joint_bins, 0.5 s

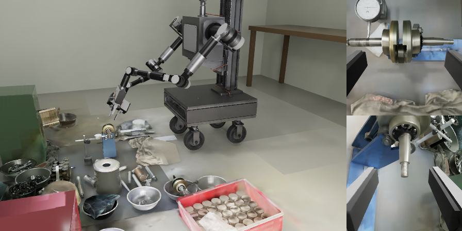R joints 132 -81 -134 -47 74 34 -101, 711 -72 248, 52 61 -60, 79 -7 62, 40. L joints -126 -103 149 -60 -4 75 -54, 722 41 332, 43 -4 -90, -9 -100 0, 61. Torso joints 114. Base. Camera 988 2010 1007, -31 -89 -34, -94 33 0

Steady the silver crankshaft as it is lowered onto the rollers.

126 132 128 120 124 130 133 125 130 128 125 123 131 133 129 187 128 128 128 128
